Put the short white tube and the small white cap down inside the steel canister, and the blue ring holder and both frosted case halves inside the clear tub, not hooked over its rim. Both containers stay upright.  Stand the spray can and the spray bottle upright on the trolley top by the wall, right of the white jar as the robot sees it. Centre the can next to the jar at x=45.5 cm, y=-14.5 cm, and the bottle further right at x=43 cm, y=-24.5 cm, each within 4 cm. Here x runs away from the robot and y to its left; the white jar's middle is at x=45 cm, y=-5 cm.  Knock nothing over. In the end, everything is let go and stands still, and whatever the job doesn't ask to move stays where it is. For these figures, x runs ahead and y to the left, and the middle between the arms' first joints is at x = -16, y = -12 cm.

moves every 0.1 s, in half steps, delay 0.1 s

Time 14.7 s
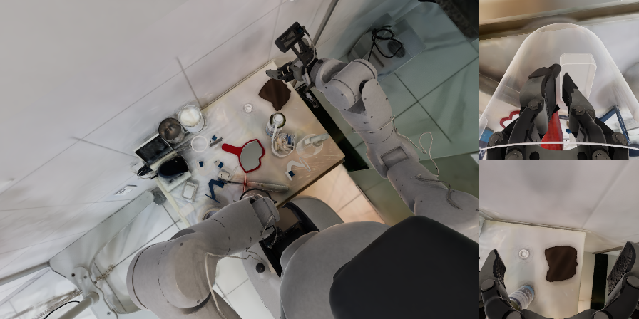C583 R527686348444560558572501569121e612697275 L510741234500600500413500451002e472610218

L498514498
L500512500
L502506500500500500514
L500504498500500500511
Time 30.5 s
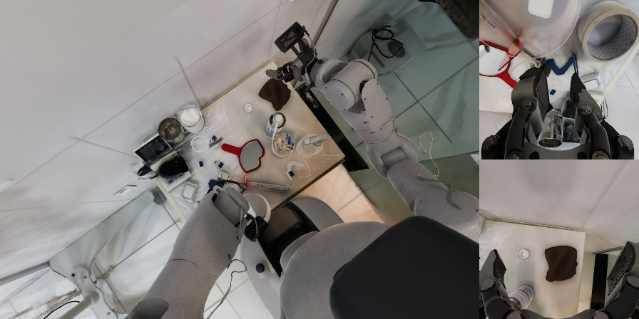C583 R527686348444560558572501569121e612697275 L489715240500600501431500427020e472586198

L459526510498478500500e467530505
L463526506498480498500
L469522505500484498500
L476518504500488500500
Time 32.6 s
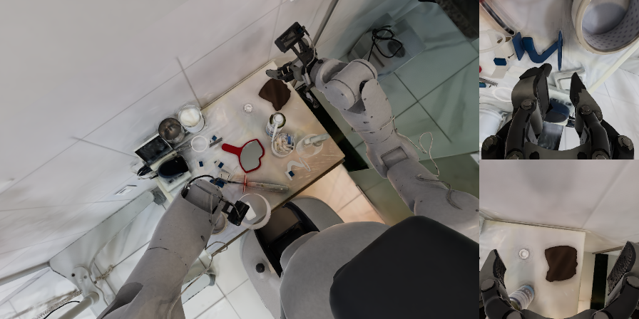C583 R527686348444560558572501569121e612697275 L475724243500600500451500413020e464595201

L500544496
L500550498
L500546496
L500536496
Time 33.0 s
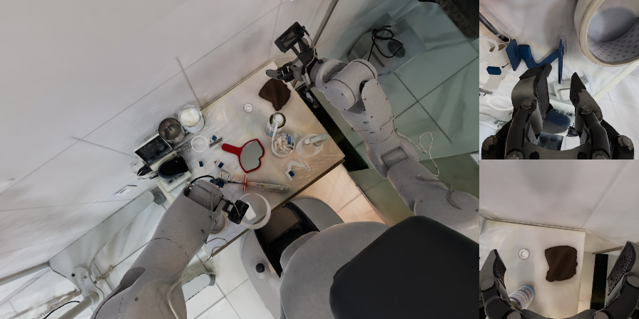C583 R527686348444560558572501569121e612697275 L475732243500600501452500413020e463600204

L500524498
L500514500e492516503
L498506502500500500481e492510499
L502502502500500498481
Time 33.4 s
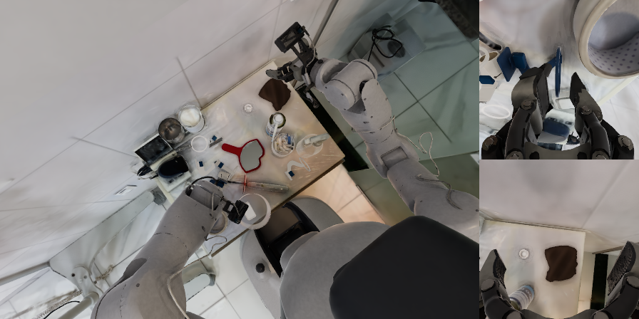C583 R527686348444560558572501569121e612697275 L474736243500600500452500412011e462604206

L502500502500502500490
hold
hold
hold
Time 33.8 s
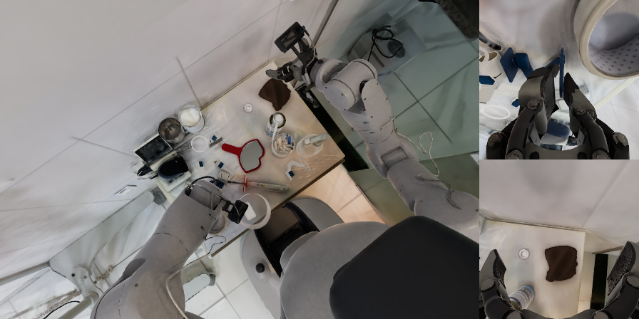C583 R527686348444560558572501569121e612697275 L475737243500600500451500413004e462603206

L500472496
L499446490
L497434492
L497438492
L497462494
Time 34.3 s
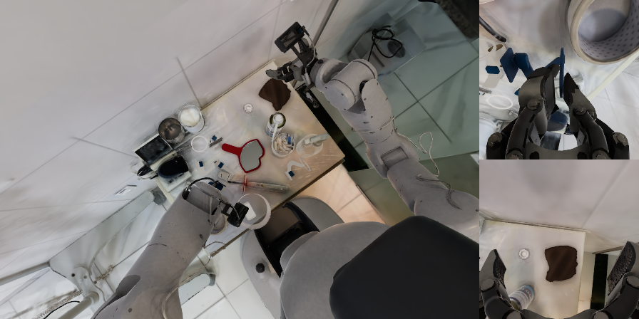C583 R527686348444560558572501569121e612697275 L474727241500600500451500413004e462597201

L498486498e493494485
Le491504493
hold
hold
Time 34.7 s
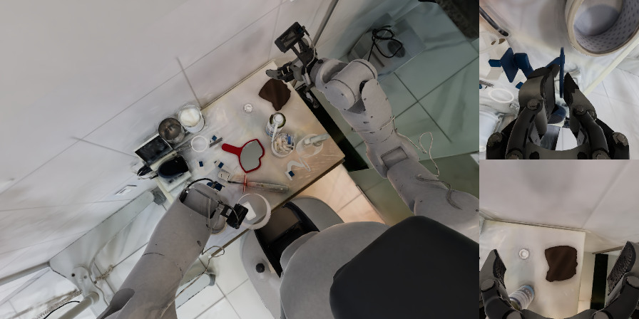C583 R527686348444560558572501569121e612697275 L474724241500600500451500413004e462595198

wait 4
L502484500498492500497
L502468498496482500497
L512446499496474500497
L522436496496468500497
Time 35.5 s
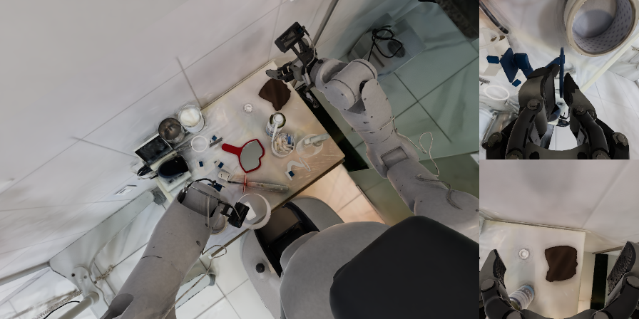C583 R527686348444560558572501569121e612697275 L475720240500600497459497409004e463592196

L535432495496466500497
L539434492494466501497
L541436490494466501497e567444491
L541438490494466501497e577444490
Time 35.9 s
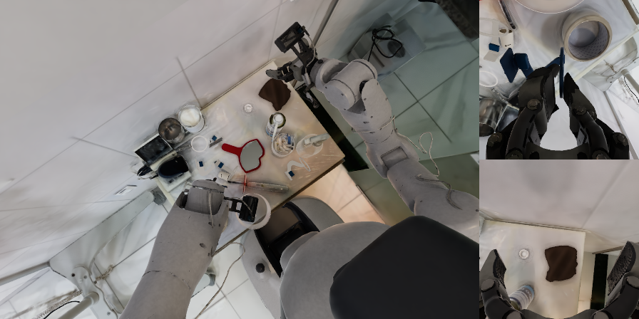C583 R527686348444560558572501569121e612697275 L482707238503600493484493402004e470584192

L539444488494466503497
L542450486494466503497
L546466483492466503497
L550478485492464503497
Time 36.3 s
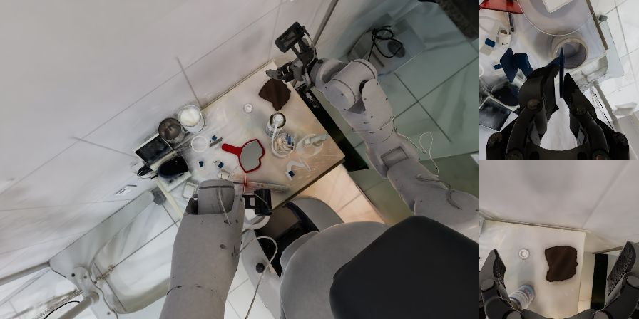C583 R527686348444560558572501569121e612697275 L492697235505599488509488401004e486574191

L552496481492464503497
L554508481494466503497
L557520478494466501497e553500515
L559526478492468501497e534506520
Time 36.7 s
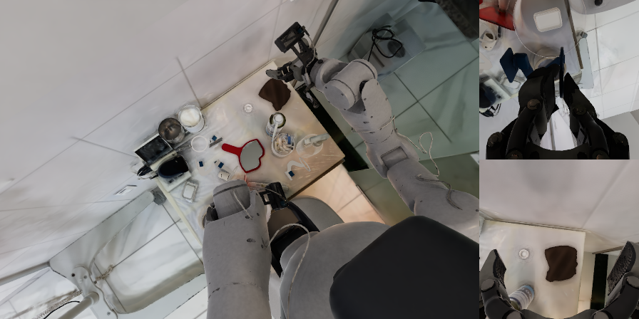C583 R527686348444560558572501569121e612697275 L504696231508598485535483408004e501571193

L538518484494482499497
L525514489496490502497
L525514492498486502497
L519528494498490500497e472514519
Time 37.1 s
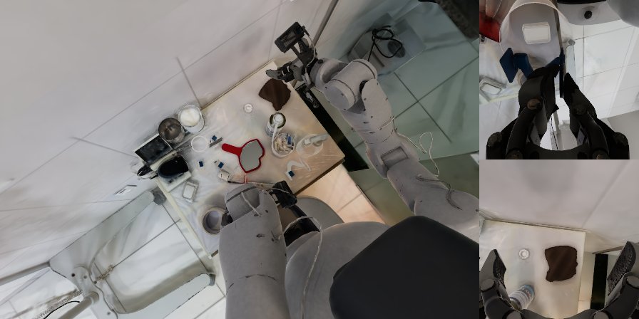C583 R527686348444560558572501569121e612697275 L512700228510598483548480415004e505572196

L504538498e449522531
L506550497
L504554498
L500534498
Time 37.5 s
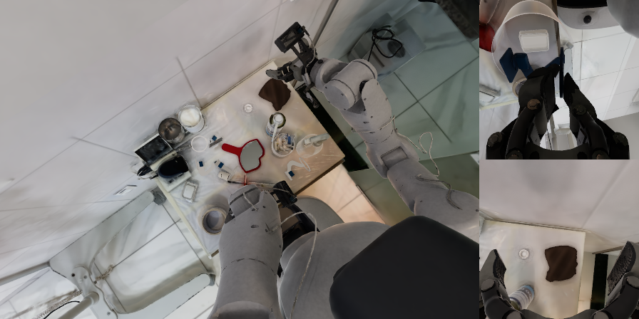C583 R527686348444560558572501569121e612697275 L513710228511598483550480416004e500577202

L500530498e466524523
L498532504e459526524
L506532499
L502522500
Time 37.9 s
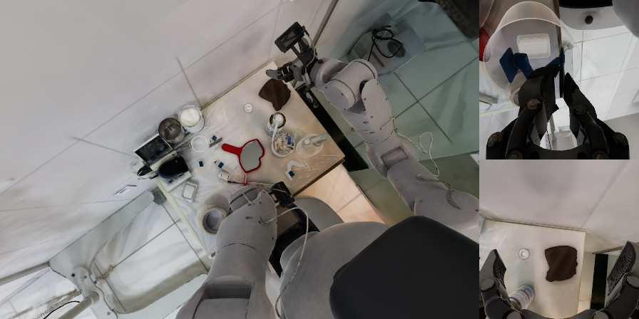C583 R527686348444560558572501569121e612697275 L513715228511598482550479416004e496581207

L500518502
L498518502e477518512
L498518502e471518511
L504516500
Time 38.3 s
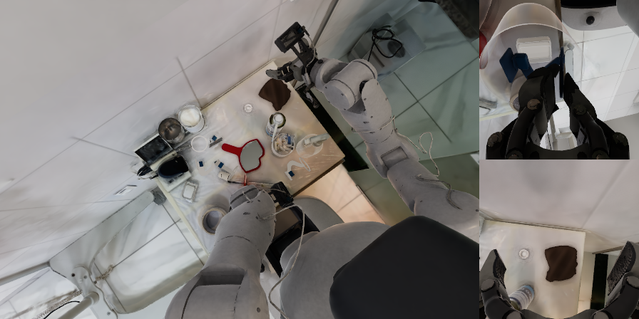C583 R527686348444560558572501569121e612697275 L513719228510598482550479416004e493584210

L502514502
L502512502
L500512504
L498508502500500502514e485510505
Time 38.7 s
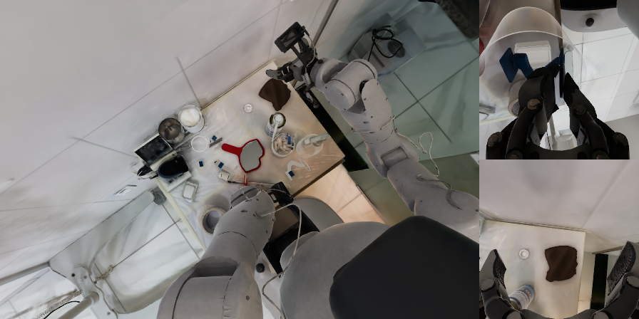C583 R527686348444560558572501569121e612697275 L513721228511598482550479416004e491586211

L498504502500500502509e486506501
L502500502500500498507
hold
hold
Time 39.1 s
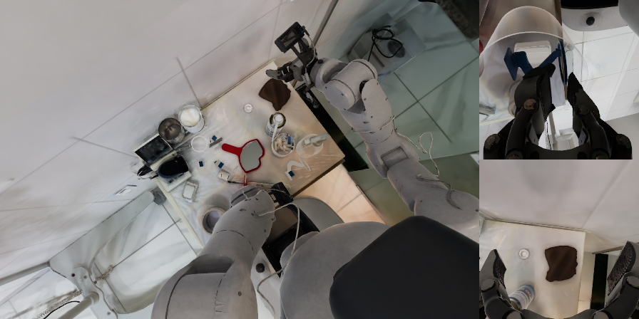C583 R527686348444560558572501569121e612697275 L513722227511598482550479416013e489587212

hold
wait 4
R524504502502498502479 L500472500
R548510505502494504479 L500446500
R570516505504494504486 L502428504
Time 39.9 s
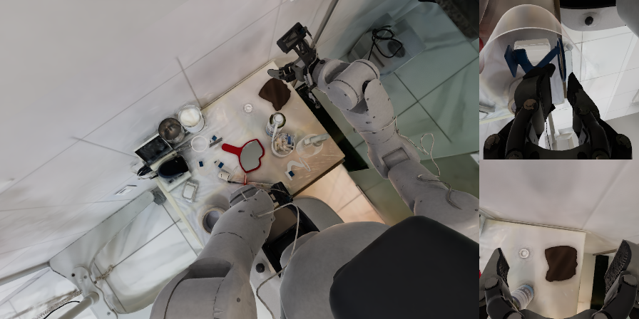C583 R529686347442559557571501571109e615698274 L513719227511598481550478416013e489585209

R574518502504494504500e593498475 L502424504
R576522500504494502500e597492474 L502424504e488462438
R560518504 L500448504e484476456
R553518489502496500500 L508474523508494497540
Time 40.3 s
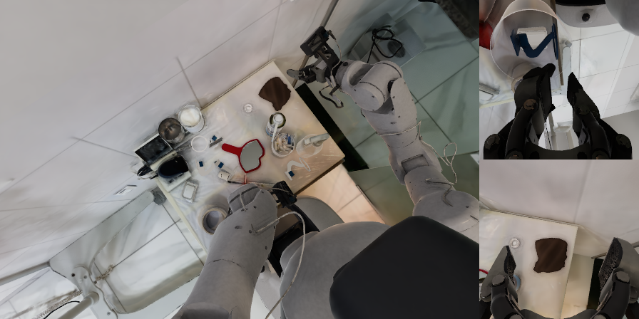C583 R542689348437555555567502574101e630698268 L513705228511598482550479416013e489578199

R557518474504490504500 L512488539515486495540
R571526471504492504500 L513488550517482494540
R548522483e547498457 L507492531510490497537
R539522474500496502500e541498452 L507498533510488497525
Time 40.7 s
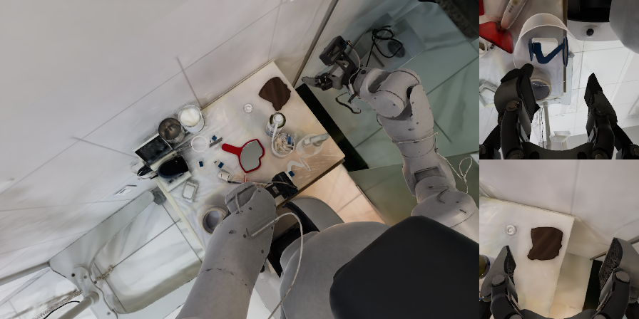C583 R552692343433552553563502578101e640699259 L515702235515598491557484420062e487576196

R542520458504492504500 L512502543515484495512
R553528449504492504500 L513504552517482494500
R536522465 L509502529509490495500e481510504
R534522465500498502500 L509502529509488495500e479510504
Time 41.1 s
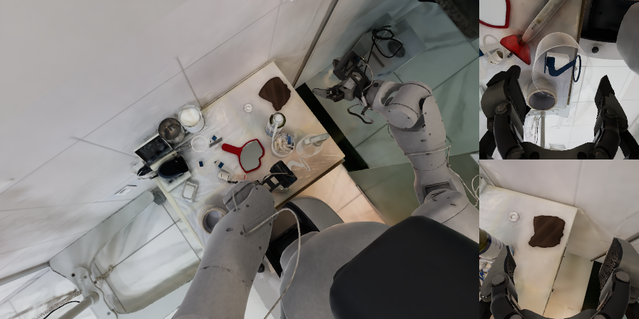C583 R560695336429549550558502581101e647699247 L516702243518598502565490425080e486577197

R537520452502494504500 L514502544515484493500
R546528442499492506500 L515504552517482494500
R530520463 L509502531510490497500
R532520465500498502500 L509502529511490495500
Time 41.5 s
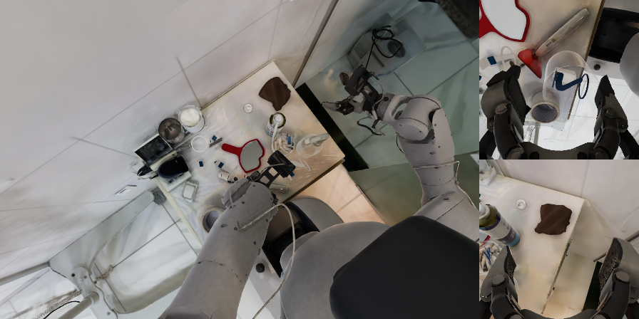C583 R567699327425546547554502584101e651699233 L518703252521597514572494431080e484579198

R537518452504494504500 L512504541515484493500
R548528443502494504500 L515506548515482493500
R532522463 L511502529508490497500
R528520463500498504500 L511502531508490497500e485514511
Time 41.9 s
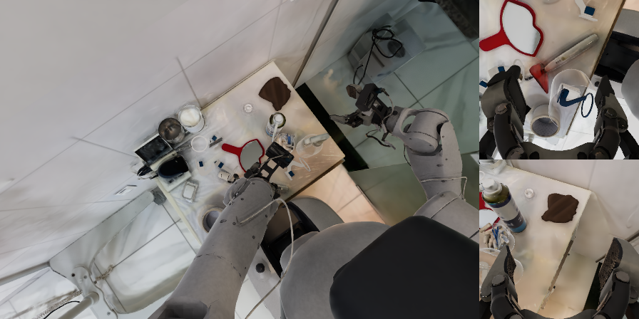C583 R573702319422543545550502586101e652696220 L520703260522594525579497439080e483581201

R527520449503492506500 L512502543515484493500e482520514
R539530438502492504500 L519504550517482492500
R526522462 L511504527509490495500
R516520459500498504500 L513504529509490495500
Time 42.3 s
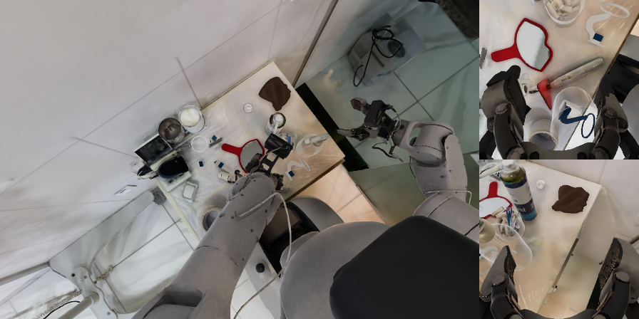C583 R578706309418539541545501589101e652693207 L521704268522591536585500447080e481584203

R508520443503494506500e506462440 L512502543515484493500
R511530429501494506500e507452432 L515504550517482494500
R505524448498494502500 L511504527508490497500
R495520453498496502500 L513504529509490495500e488524517
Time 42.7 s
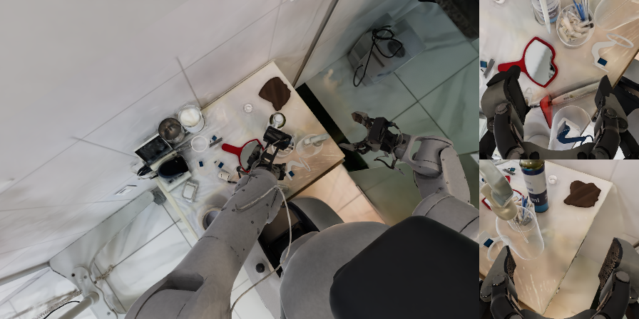C583 R580710299415535539542500591101e651687197 L523704276521586546590501457080e480587207

R484520442502492504500e490472459 L513502546515484493500e484532522
R482524436501492506500e493464455 L517504548515482491500
R491518455500494504500 L513504527509490495500
R493512469 L513504525508490497500
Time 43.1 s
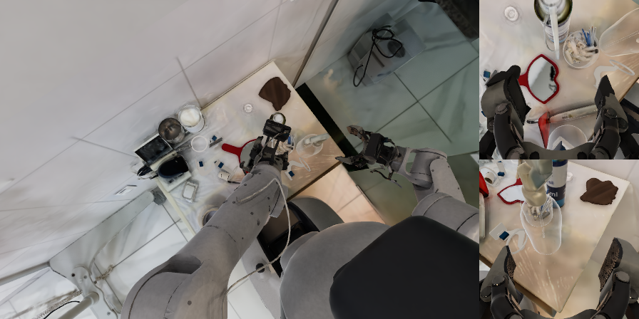C583 R578713289412532535537500593101e650682190 L524705284519581556594502466080e478593211

R492510475500498502500e521470492 L510502535513488495500
R490508477e534464499 L515504534511488495500
R492510475498494500500 L510504525508490497500
R492506481 L512502521506494497500
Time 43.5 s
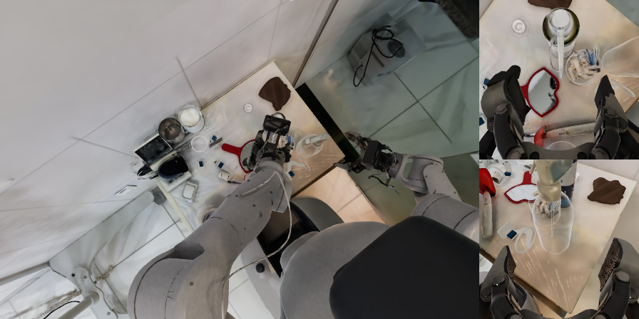C583 R576715284411531534536500593101e652678188 L526705291515576564597502475080e478597214

R495504489e533472511 L508502517504494496500
R498502496e544466521 L509502515504494496500e493520509
R499504490 L509502513504494498500e493520509
R499502494 L507500515504496496500
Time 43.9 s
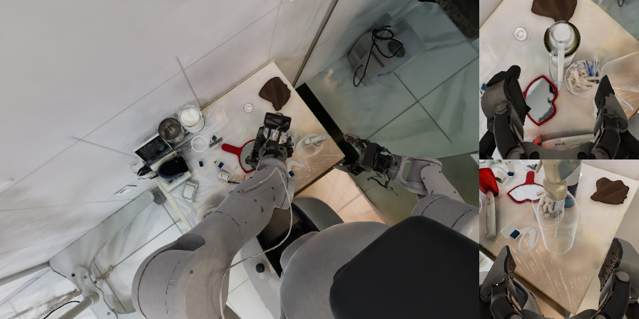C583 R576715283411531534535500593101e657673190 L527706294513573567598501479080e478600216

Re534472524 L507498515504496496500
Re543466529 L505500509
R499504492 L506500503
L504500500
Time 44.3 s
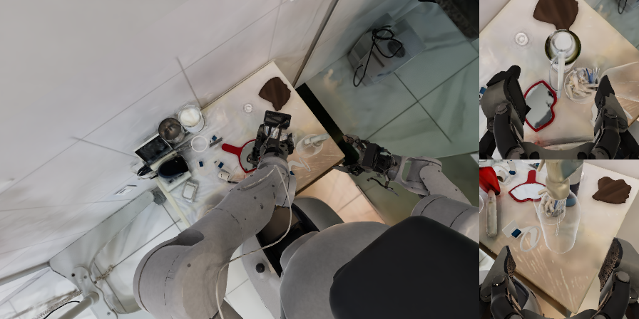C583 R575715282411531533535500594101e662670193 L527706297513571569598500482080e477602218

hold
hold
hold
hold
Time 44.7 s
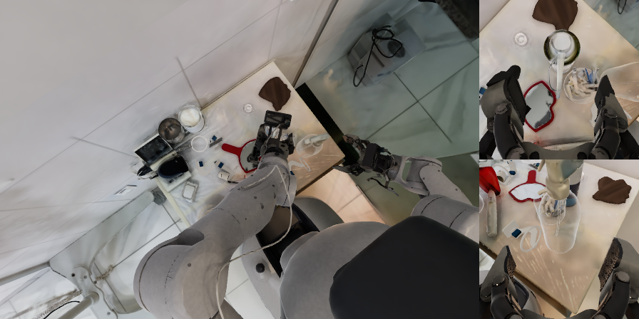C583 R576715283411531533535500594101e663669193 L527706297513571569598500482080e478602218

hold
hold
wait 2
L504516519
L508534535
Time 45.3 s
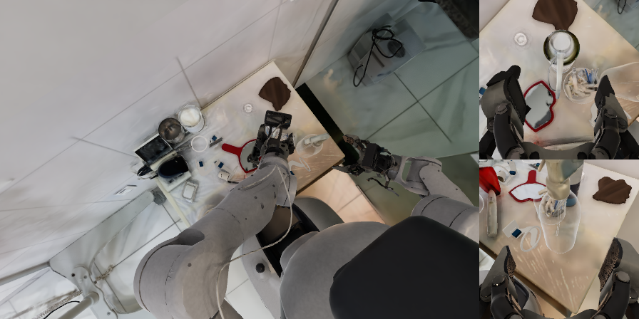C583 R575715283411531533535500594101e663669194 L528706297513571569598500482080e478603218

L510548543
L507552545
L506546541
L503540534e504552521
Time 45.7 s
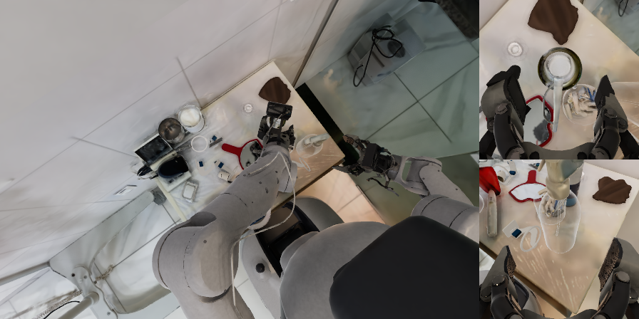C583 R576715283411531533535500594101e663669194 L530715307513571569598500482080e482612224

L502526520e495540512
L501514510
L502504504502500500460
L500502502502500500460
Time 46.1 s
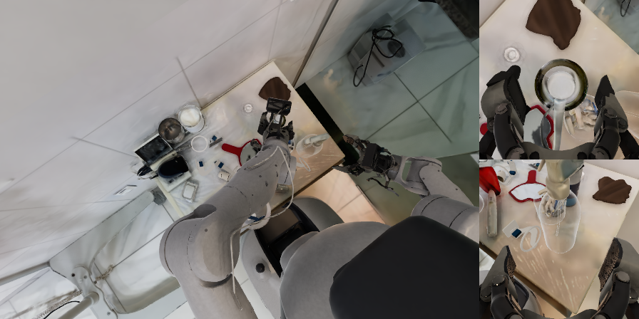C583 R576715283411531533535500594101e663669194 L530719310513571569598500482074e482617226

L500502500500500500467
L500502498500500500479
L500502498500500500478
L500502498498500500478
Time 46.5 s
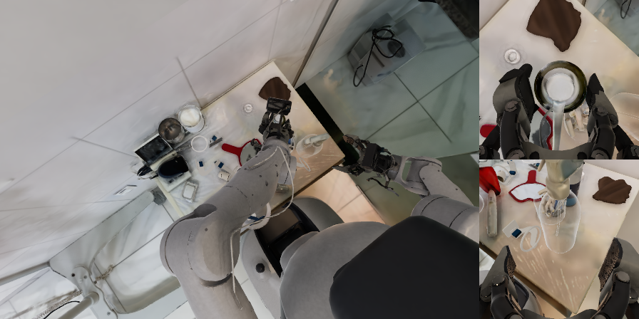C583 R576715283411531533535500594101e663669194 L530718310513570570598500482058e482617226

L500484498
L500464498
L500450502
L499448506
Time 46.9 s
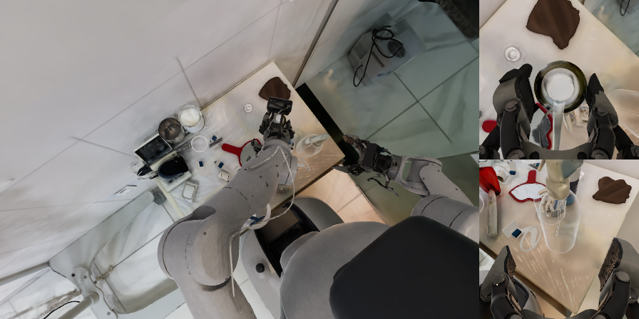C583 R576715283411531533535500594101e663669194 L531715309513572569598500482058e482615226

L500468504e487490491
L500484504e488502495
L500496502
hold
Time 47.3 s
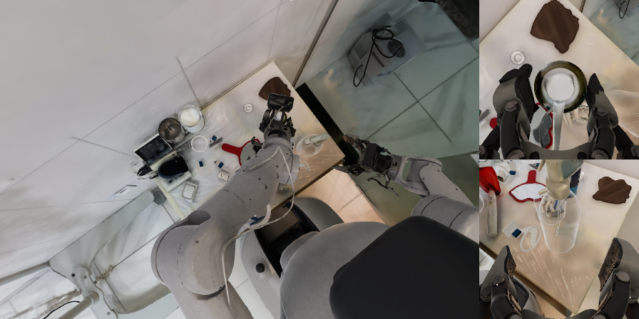C583 R576715283411531533535500594101e663669194 L530710310513571569598500482058e480612224

L500496504
L500496504
L500496502
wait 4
L479496508500492500490
L460492514500484500490
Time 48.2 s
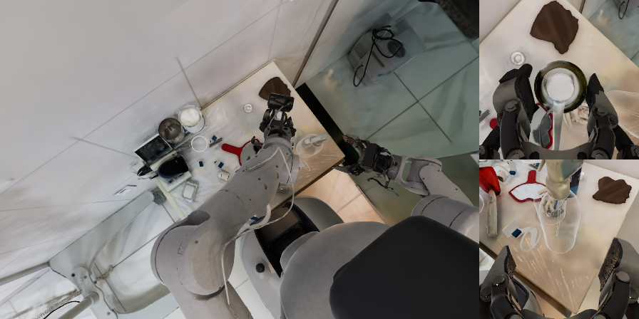C583 R576715283411531533535500594101e663669194 L530710310512571569599500483058e480612224

L441490522500476500490
L435488524500472500490
L444490518500476500490
L444492518500478498490e479516494
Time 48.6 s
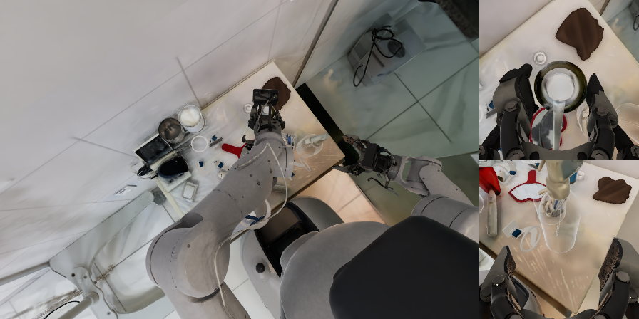C583 R576715283411531533535500594101e663669194 L518708314500571571600501499058e477613223

L435496522500474498490e478520496
L442496520500476500490
L446500521500476500490
L439504522500472498490
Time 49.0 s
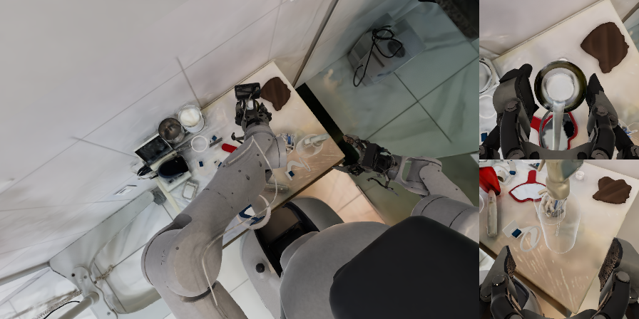C583 R576715283411531533535500594101e663669194 L506706318488571570599501516058e475615222

L444506518500476498490
L446510519500478500490
L437514522500474500490
L444516520500476500490
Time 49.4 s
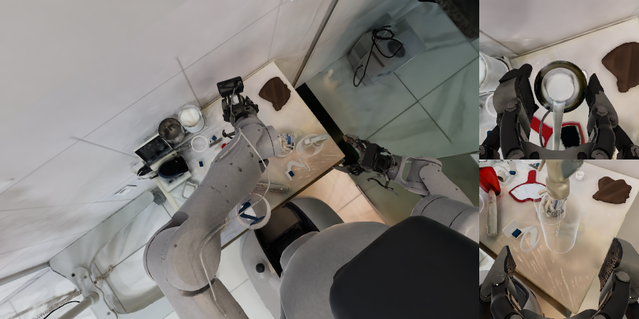C583 R576715283411531533535500594101e663669194 L494707322476570567594500533058e474619223

L444518518498476498490
L442520518498476498490
L446520517500478500490e521518514
L456520514500480500490e525514515
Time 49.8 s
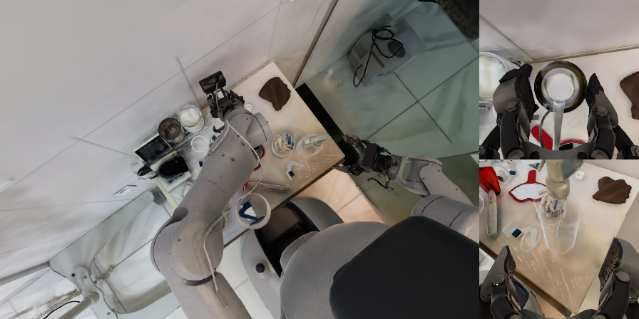C583 R576715283411531533535500594101e663669194 L482710326466571562587499549058e476624225

L465514512500484502490
L473508507500490502490
L490516501
L498524498
